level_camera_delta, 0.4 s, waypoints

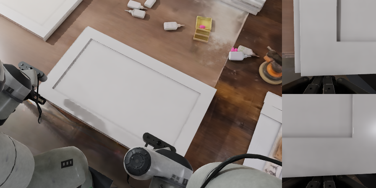R 43 935 77, 16 99 4, 86 -12 -50, 0. L -418 925 340, 17 99 2, 86 -13 -50, 1. Camera 955, 0 93 37, 100 0 0

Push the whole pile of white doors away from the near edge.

R510499518500499499500 L505509514499499500499
